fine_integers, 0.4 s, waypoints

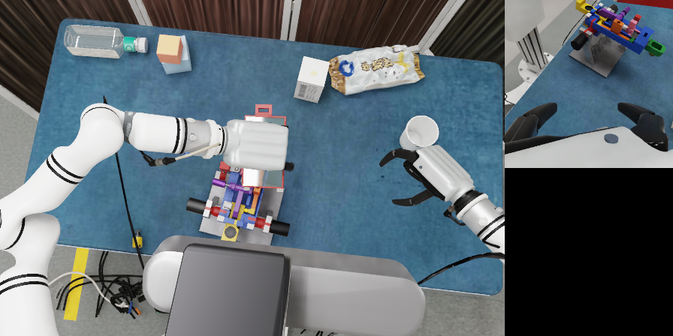R 398 -264 220, -26 72 -65, 89 43 12, 67, tips -9 58 131, -9 142 137, -15 88 81, -33 87 76, -52 92 73. L 393 -15 255, 2 -9 -100, 7 -99 9, 77, tips -8 53 139, -8 146 147, 6 89 89, 23 90 84, 42 97 82. Camera 197 -20 1105, 21 3 -98, 13 -99 0
39827,-26421,22016,-12095,-20516,-6994,6666,-920,5774,13109,-881,14194,13744,-1499,8801,8075,-3280,8735,7576,-5193,9235,7276,39299,-1537,25537,30479,1032,212,7745,-756,5283,13903,-775,14643,14728,558,8894,8880,2342,8995,8410,4193,9684,8166

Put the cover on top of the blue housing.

39049,-29066,20756,-12616,-23035,-4636,6373,-915,5707,13108,-880,14263,13745,-1499,8801,8075,-3282,8734,7586,-5193,9235,7276,33920,1986,21054,31091,-1964,2017,3271,-756,5251,13900,-771,14612,14730,558,8894,8880,2342,8995,8410,4193,9684,8166
